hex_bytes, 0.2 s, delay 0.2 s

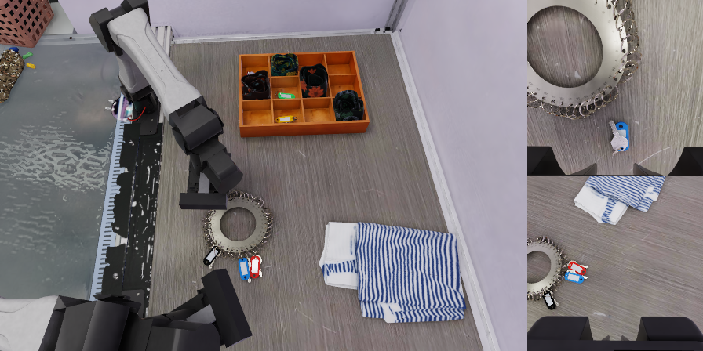R -92 644 40, 51 83 23, 41 1 -91, 12. L -120 762 404, -1 100 1, -100 -1 1, 40. Camera 832, 0 89 45, 100 0 0

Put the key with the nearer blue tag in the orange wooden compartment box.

800800800800800800D6280D80486A7F57FE7F1700
